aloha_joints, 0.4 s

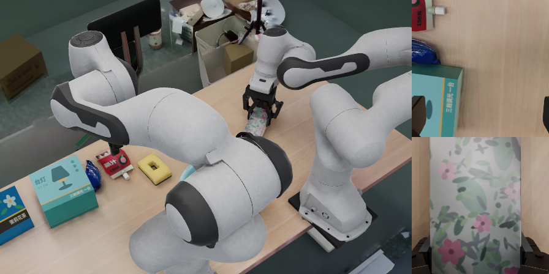R joints 73 -75 -103 -149 -80 112 -130, 356 -304 27, -11 19 -98, 86 51 0, 51. L joints 1 -40 0 -152 1 113 45, 339 255 318, 2 1 -100, -100 1 -2, 85. Camera -500 570 1313, 53 -40 -75, -60 -80 0
[0.015, -0.696, -0.007, -2.657, 0.010, 1.976, 0.791, 1.00, 1.270, -1.301, -1.805, -2.598, -1.403, 1.950, -2.267, 0.60]

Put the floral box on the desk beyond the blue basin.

[0.015, -0.696, -0.007, -2.657, 0.010, 1.976, 0.791, 1.00, 1.273, -1.303, -1.806, -2.598, -1.405, 1.950, -2.263, 0.86]
